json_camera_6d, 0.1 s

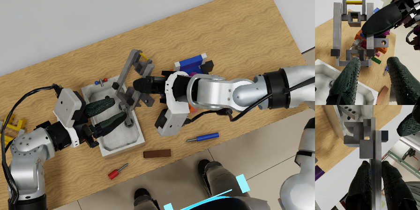R -32 -40 786, -73 -11 67, -68 1 -73, 12. L -84 11 774, 80 -41 43, 59 61 -53, 33. Camera 951, 0 -26 -97
{"right": {"position": [-0.032, -0.040, 0.786], "rotation": [-0.068, 0.994, 0.082, -0.678, 0.015, -0.735], "gripper": 0.012}, "left": {"position": [-0.084, 0.011, 0.774], "rotation": [0.047, -0.678, -0.734, 0.592, 0.611, -0.526], "gripper": 0.033}}

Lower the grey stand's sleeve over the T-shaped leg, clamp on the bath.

{"right": {"position": [-0.032, -0.041, 0.786], "rotation": [-0.068, 0.994, 0.083, -0.679, 0.015, -0.734], "gripper": 0.000}, "left": {"position": [-0.087, 0.010, 0.776], "rotation": [0.041, -0.685, -0.727, 0.602, 0.598, -0.530], "gripper": 0.034}}
